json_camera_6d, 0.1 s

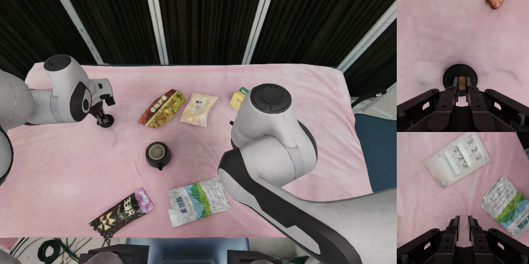R 120 67 693, -1 39 92, -53 78 -33, 14. L -370 -53 898, -1 39 92, 40 84 -36, 10. Camera 851, 1 -39 -92
{"right": {"position": [0.120, 0.067, 0.693], "rotation": [0.847, 0.494, -0.197, -0.532, 0.779, -0.332], "gripper": 0.014}, "left": {"position": [-0.370, -0.053, 0.898], "rotation": [0.917, -0.365, 0.163, 0.400, 0.844, -0.358], "gripper": 0.010}}

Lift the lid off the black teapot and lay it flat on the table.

{"right": {"position": [0.120, 0.067, 0.693], "rotation": [0.846, 0.494, -0.197, -0.532, 0.779, -0.332], "gripper": 0.014}, "left": {"position": [-0.371, -0.058, 0.896], "rotation": [0.918, -0.365, 0.158, 0.397, 0.847, -0.353], "gripper": 0.000}}
